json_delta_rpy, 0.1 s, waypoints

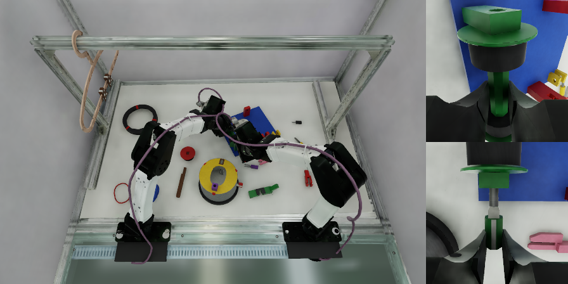R 303 -83 55, 51 21 -83, 38 -92 0, 20. L 429 -29 54, 46 -38 -80, 32 -77 55, 22. Camera -167 16 969, 51 3 -86, -1 -100 -4

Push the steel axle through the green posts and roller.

{"right": {"position": {"x": 11.3, "y": 4.5, "z": 1.8}, "rotation": {"roll": 0.1, "pitch": -0.7, "yaw": 0.8}, "grip": 0.07}, "left": {"position": {"x": -0.1, "y": -0.1, "z": 0.5}, "rotation": {"roll": -0.2, "pitch": 0.1, "yaw": -0.5}, "grip": 0.10}}
